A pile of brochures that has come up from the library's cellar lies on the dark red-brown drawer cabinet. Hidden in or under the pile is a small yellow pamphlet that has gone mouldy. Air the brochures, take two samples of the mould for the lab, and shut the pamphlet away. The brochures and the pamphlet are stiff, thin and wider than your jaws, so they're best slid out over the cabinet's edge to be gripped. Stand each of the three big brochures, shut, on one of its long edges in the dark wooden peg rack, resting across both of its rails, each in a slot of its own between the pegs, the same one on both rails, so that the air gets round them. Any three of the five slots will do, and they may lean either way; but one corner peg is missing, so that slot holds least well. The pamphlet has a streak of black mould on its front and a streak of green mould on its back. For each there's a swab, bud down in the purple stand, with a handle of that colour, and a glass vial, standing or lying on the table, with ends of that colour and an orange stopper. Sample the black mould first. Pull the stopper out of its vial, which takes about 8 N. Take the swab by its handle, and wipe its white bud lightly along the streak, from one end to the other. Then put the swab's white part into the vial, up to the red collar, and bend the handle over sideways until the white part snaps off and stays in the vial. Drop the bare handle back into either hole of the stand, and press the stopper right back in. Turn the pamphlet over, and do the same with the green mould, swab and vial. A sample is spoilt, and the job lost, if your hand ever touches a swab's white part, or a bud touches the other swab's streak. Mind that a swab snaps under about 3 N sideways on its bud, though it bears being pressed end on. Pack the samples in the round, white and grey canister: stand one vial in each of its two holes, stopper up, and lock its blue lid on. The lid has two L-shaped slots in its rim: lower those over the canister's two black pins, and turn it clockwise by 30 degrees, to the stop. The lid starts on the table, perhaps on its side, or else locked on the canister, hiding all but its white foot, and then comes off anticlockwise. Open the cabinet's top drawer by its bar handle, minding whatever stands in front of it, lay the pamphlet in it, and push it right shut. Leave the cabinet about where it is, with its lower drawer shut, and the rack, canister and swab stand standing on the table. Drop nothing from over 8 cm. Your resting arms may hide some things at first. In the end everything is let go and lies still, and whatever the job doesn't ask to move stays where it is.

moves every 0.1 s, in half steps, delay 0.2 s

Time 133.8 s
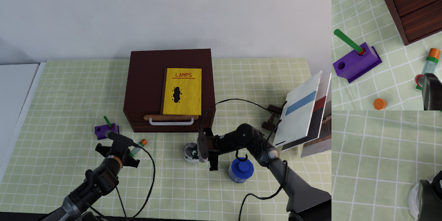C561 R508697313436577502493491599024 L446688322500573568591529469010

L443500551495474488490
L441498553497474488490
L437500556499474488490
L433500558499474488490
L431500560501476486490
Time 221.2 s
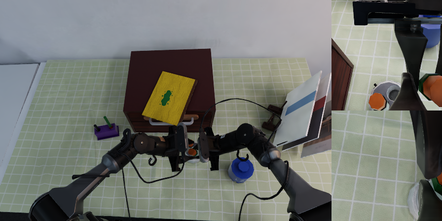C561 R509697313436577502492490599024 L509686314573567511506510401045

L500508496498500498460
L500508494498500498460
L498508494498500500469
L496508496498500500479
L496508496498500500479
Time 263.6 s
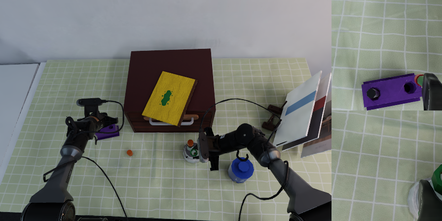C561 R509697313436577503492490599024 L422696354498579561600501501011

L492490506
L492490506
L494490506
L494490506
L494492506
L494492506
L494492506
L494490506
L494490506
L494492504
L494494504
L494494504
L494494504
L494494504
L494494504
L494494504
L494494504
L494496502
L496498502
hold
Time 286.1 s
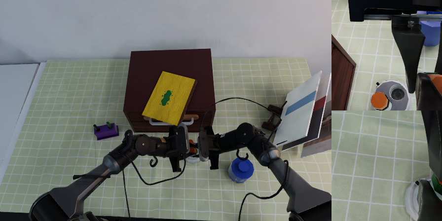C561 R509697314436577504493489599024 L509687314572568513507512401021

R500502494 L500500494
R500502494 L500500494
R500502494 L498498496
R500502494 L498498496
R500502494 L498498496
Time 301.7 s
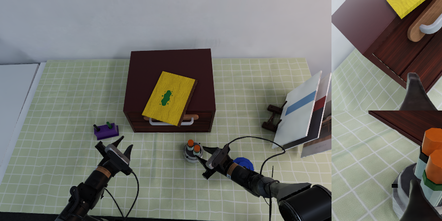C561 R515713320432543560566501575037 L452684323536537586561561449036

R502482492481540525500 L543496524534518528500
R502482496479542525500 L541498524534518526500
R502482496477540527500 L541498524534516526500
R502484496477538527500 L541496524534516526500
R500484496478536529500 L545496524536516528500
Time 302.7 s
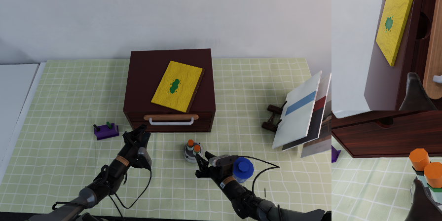C561 R515704316452540578585543530035 L469685334548514587514596477036

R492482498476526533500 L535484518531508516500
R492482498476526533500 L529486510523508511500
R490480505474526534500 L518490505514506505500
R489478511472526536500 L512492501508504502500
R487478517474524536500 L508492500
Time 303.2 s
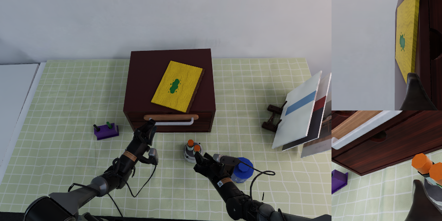C561 R515700315460544580577564504035 L476684339551503586499600497036

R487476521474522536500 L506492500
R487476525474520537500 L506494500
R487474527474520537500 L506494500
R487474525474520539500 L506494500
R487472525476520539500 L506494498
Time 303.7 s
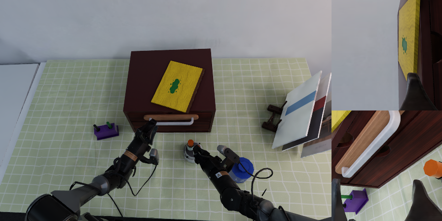C561 R513696319462549579558579479035 L476683339552501585498600500036

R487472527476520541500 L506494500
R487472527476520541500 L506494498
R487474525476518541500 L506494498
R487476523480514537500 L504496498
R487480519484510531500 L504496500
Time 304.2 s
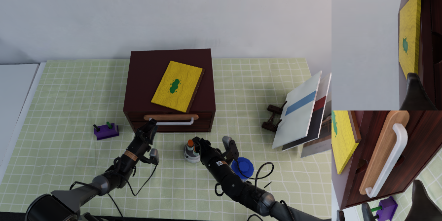C561 R512691323461551576531586458035 L477683339552501585498600500036

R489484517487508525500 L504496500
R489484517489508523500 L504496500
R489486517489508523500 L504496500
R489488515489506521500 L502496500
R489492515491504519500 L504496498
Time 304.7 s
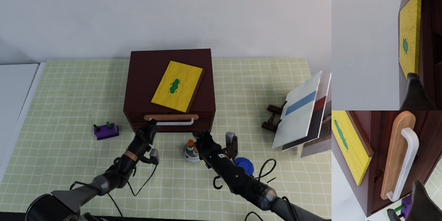C561 R511687327458551575510585448035 L477683339552501585498600500036

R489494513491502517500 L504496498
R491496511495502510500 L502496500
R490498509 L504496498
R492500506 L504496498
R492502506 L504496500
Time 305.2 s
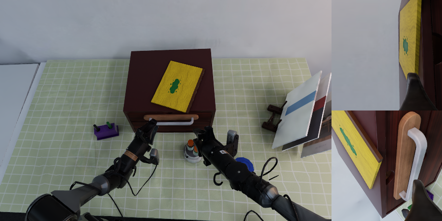C561 R511686328456550575500583444035 L477683339552501585498600500036

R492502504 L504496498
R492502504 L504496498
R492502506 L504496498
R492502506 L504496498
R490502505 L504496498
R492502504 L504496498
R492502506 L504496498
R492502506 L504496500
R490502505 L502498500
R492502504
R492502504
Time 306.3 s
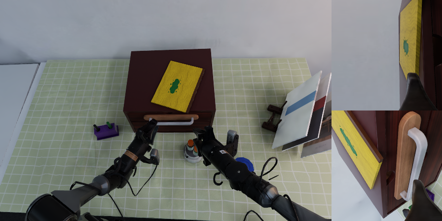C561 R511686328456550575499583444034 L477683339553501585498600500036

R492502506
R492502504
R490502505
R492502504
R492502506
R492502506
R492502504
R492502504
R492502504
R492502504
R492502504 L500500500494500500540
R492502506 L502500500490502503540
R492502504 L504500500478502505540
R490500505 L506498500468502510530
R492502506 L506498502461502514517
R492502506 L506502500455502517505
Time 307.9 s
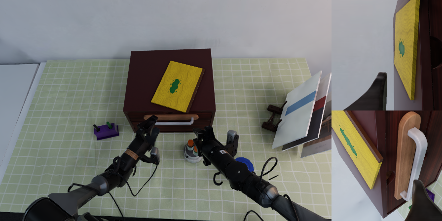C561 R511686328456550575499583444035 L478683339553507584498600493088

R492502504 L504504498455500519500
R492502504 L502506498455496523500
R492502506 L500506496455494525500
R492500504 L502504494455494525500
R490502505 L502504492455492525500
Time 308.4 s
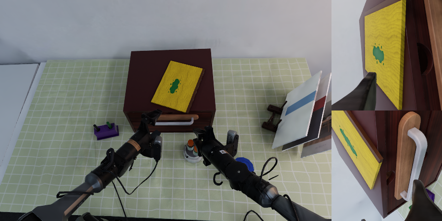C561 R511686328456550575498583444034 L480683340551538577486592464099

R492502506 L500506494457490526500
R492500506 L500512496458488530500
R492502504 L500516498458488530500
R492500504 L509514512460486530500
R492500504 L517510525462486530500
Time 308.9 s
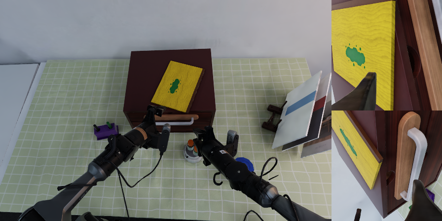C561 R511686328456550575498583444034 L482682340539565565475575439099

R492502506 L513510519473490522500
R492500506 L511510517481492517500
R490500505 L511508517487492513500
R492500506 L513504521489494511500
R492500506 L511504517491494511500
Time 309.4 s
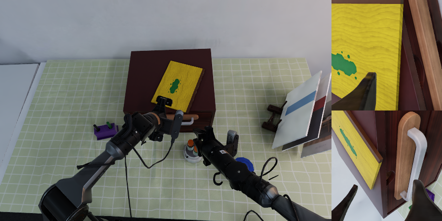C561 R511686328456550575498583444034 L487683345524581553471559424099

R492502504 L507504514491496511500
R492502504 L505504510492496508500
R492502506 L502504508492496508500
R492502506 L502504508494496506500
R492502504 L502504508494496506500
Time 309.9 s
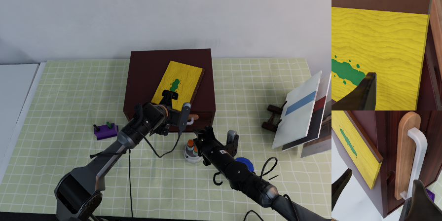C561 R511686328456550575498583444034 L490683350519584550471554421099

R492502504 L500504506494498506500
R492502506 L498502502494498506500
R492502504 L494504496496500504500
R490502505 L494504494
R492502504 L494504494
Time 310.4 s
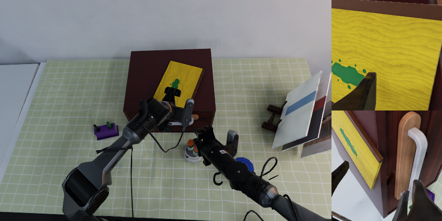C561 R511685328456550575498583444034 L492683352516586549472552419099

R492502506 L494504494
R492502506 L494504494
R492502504 L494504494
R492502504 L492504494
R492502506 L494504494
R492502504 L494504494
R492502504 L494504494
R492502504 L494504494
R492502504 L494504494
R492502504 L494504494
R492502504 L494504496
R492502504 L494502496
R492502504 L496500498
R492502504
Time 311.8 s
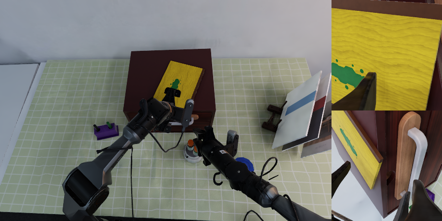C561 R511685328456550575498583444034 L492683352516586548471551419099

R492502504
R492502504
R492502504
R492502504
R492500504
R492500504
R494500504
R494500504 L498498502498504500489
R494500504 L498496504498508502489
R494500504 L499492510496520502494
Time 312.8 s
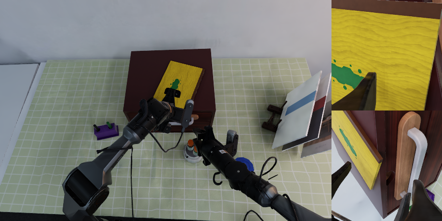C561 R510686329456550575498583444034 L491684351515586548470550419097

R494500504 L499490516496530502500
R494500504 L499498518494532502500
R494500504 L501510518494532502500
R494500504 L503524512494522502500
R494500504 L504532508496512500500
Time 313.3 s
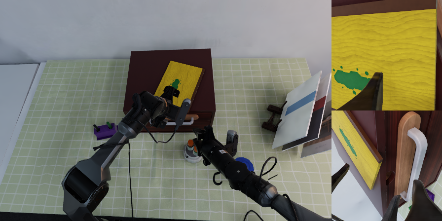C561 R510686329456550575499583444034 L490682353521588543456547424088

R494500504 L504536504494504500500
R494500504 L504540502494502502500
R494500504 L502540500492500502500
R496500502 L500538500492500502500
L502534500494500502500
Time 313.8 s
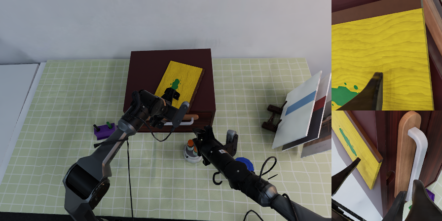C561 R510686329456550575499583444034 L489687353522590538449543425088

L500536498492500502500
L500536496492500502500
L500536496492500504500
L497536488490500505500
L495536480490500505500
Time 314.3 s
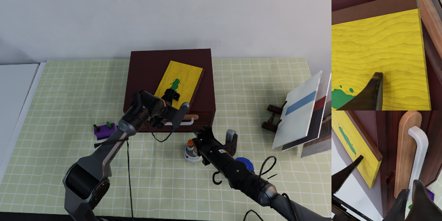C561 R510686329456550574499583444034 L490688353522590538449544426088

L492538468490500505500
L490538457488498507500
L487538445486498507500
L487538439486500509500
L486538437486502509500
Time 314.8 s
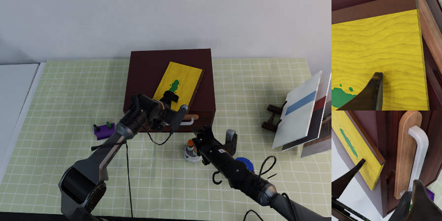C561 R510686329456550574499583444034 L489688351523589539451546426089

L486540435484502509500
L487540441484500509500
L489540447484500509500
L492538458487500511500
L492538466487500511500
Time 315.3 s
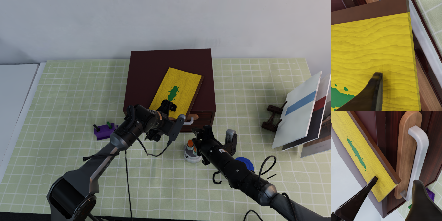C561 R510686329456550574499583444034 L487688342524589539451545426089

L495536474486500509500
L495532478486500509500
L497516484490500507500
L499500488494502504500
L502480494498502500500
L506460502506502496500
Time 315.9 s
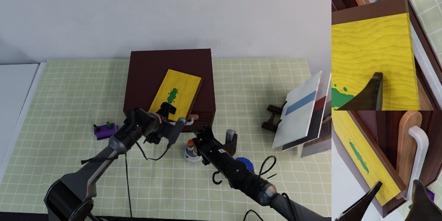C561 R510686329456550574499583444034 L487688340523589538451545425089

L508456508517502485500
L511458509525502477500
L509474510532502470500
L508488508534502468500
L506494508538502466500
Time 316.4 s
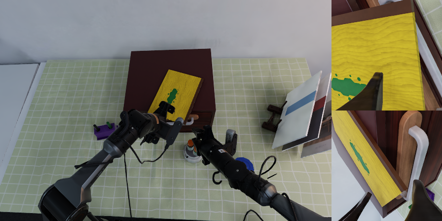C561 R510686329456550574499583444034 L486683339528585544452552429088

L506492508540500464500
L505490510540498464500
L505488510542498464500
L503486510542498466500
L502484508542496466500
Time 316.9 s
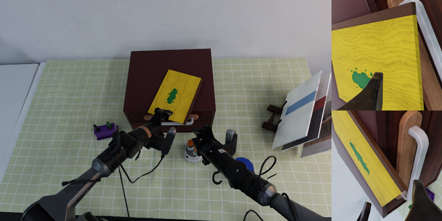C561 R510686329456550574499583444034 L487684338545565562464576446088

L500484508544496467500
L498484508544494467500
L498482506544492469481
L500484504544494469481
L500490504543494476491
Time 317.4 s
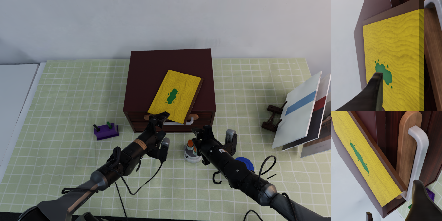C561 R510686329456550574499583444034 L486684339554535577483594470084

L500496502541494478500
L500494502531494482466
L500494502523494487466
L502494502514496491480
L502498502508498496500
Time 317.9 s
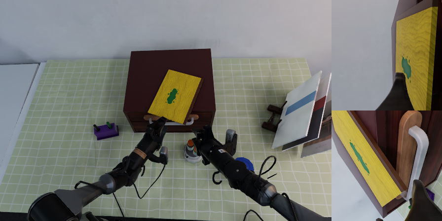C561 R510686329456550574499583444034 L485683339554506584497600495048

hold
hold
L502504502
L502504502
hold
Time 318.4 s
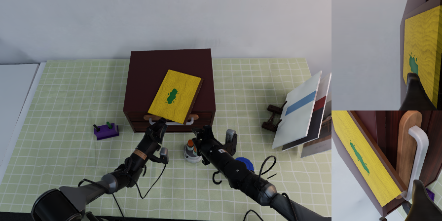C561 R510686329456550574499583444034 L485682339553501585499600500036

hold
hold
hold
hold
hold
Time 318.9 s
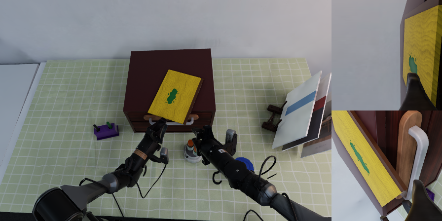C561 R510686329456550574499583444034 L485682339553500585499600500036

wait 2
L504500508
L511500515
L520500531498500502500
L526496543
L524498543
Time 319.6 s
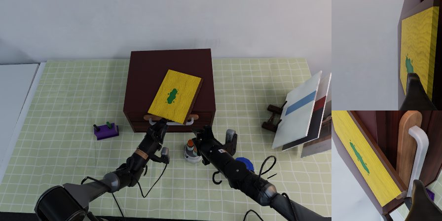C561 R510686329456550574499583444034 L486684340553501585499600499036

L520500537
L514498527
L509496518
L505496512500502502464
L502496508500502502464
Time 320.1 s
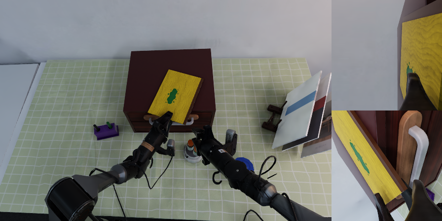C561 R510686329456550574499583444034 L491684347553502585499600498036

L502496506500502502479
L500504504
L500504504
L500504504
L500504504
L500504504
L500498504
L500490504
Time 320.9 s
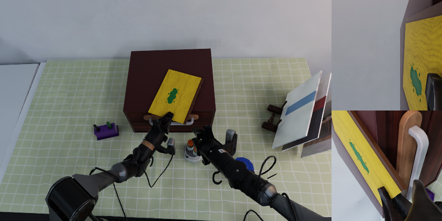C561 R510686329456550574499583444034 L491683347553500585500600499005

L498470500
L498450498498502500496
L494440494494508498496
L490432493492512492496
L485430489487516491496
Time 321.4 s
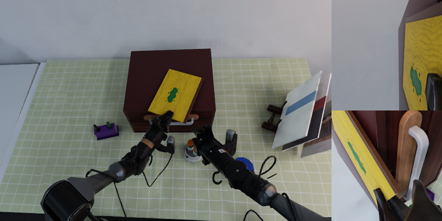C561 R510686329456550574499583444034 L491681348554505584498600495005

L481430489483518491496
L479434487484514497496
L479436487484510501496
R496504506 L475434485486500507496
R493506510 L471432486488490509496
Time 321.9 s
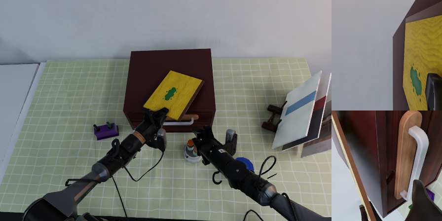C561 R510686329456550574499583444034 L487673346562517577499598480005

R487512521 L463428484495480510496
R485514527 L463428484499474510496
R485514525 L473434483502478508496
R485512523 L479440485506480504496
R487510519 L483444487508482502496
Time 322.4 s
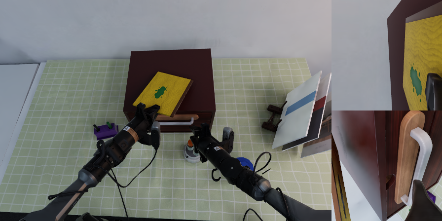C561 R508688332456551574499582443034 L480664344551530581492595469005

R491508519 L485446489510484499496
R493508516 L487448491510488497496
R495506514 L487452491510490497496
R495504512 L489456491508492498496
R495504512 L491454490510492497496
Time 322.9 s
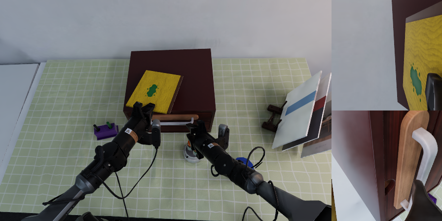C561 R505691336455551573499582443034 L477659343539532586492595469005

R495506512 L491454490510492497496
R497504510 L493458490510494495496
R498500508 L494462492510496495496
R500498506 L498466494508500496496
R502496504 L500468494508502498496
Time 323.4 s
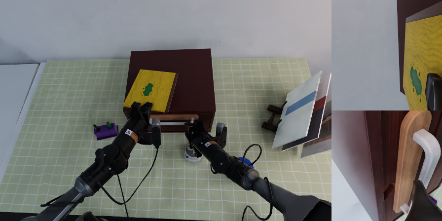C561 R504693338455551573500582442034 L475657343533531589494595470005

R502496502 L500468494508502498496
R502496502 L500470494506502498496
R502496502 L500470494506502498496
R502496502 L500470494508502496496
R502496502 L500470494508500496496
